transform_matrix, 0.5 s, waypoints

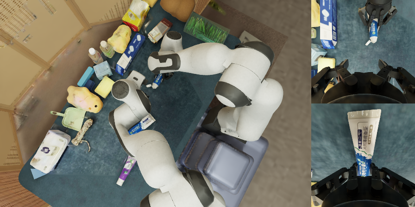R 464 -244 35, -3 40 -92, -100 -3 2, 30. L 515 -98 147, 0 -22 -97, -100 1 0, 85. Camera 315 61 1283, 7 -13 -99, -86 -51 0
right matrix: 0.019 -0.999 -0.026 0.464 -0.918 -0.028 0.395 -0.244 -0.396 0.016 -0.918 0.035; gripper: 0.030
left matrix: -0.007 -1.000 -0.001 0.515 -0.974 0.007 -0.225 -0.098 0.225 -0.001 -0.974 0.147; gripper: 0.085

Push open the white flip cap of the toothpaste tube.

right matrix: 0.002 -1.000 -0.001 0.469 -0.927 -0.002 0.375 -0.242 -0.375 0.000 -0.927 0.024; gripper: 0.000
left matrix: -0.006 -1.000 -0.002 0.515 -0.975 0.006 -0.224 -0.098 0.224 0.001 -0.975 0.146
